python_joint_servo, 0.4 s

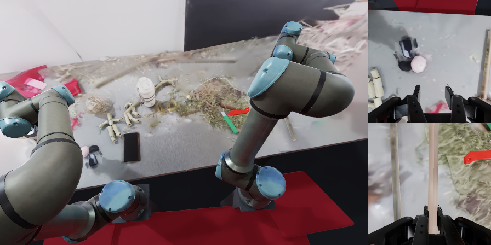R joints 60 -72 97 -113 -92 -26, 560 -471 140, -5 1 -100, 6 100 0, 16. L joints 120 -94 117 -111 -92 22, 306 608 177, -2 -3 -100, -15 99 -3, 47. Camera -137 38 982, 49 -3 -87, -8 -100 -2
right.servo_j([1.042, -1.259, 1.698, -1.980, -1.598, -0.458])
right.gripper.move(0.016)
left.servo_j([2.087, -1.642, 2.034, -1.940, -1.601, 0.381])
left.gripper.move(0.047)

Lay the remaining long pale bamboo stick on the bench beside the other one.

right.servo_j([0.903, -1.075, 1.465, -1.918, -1.617, -0.640])
right.gripper.move(0.000)
left.servo_j([1.779, -1.836, 2.128, -1.826, -1.630, 0.021])
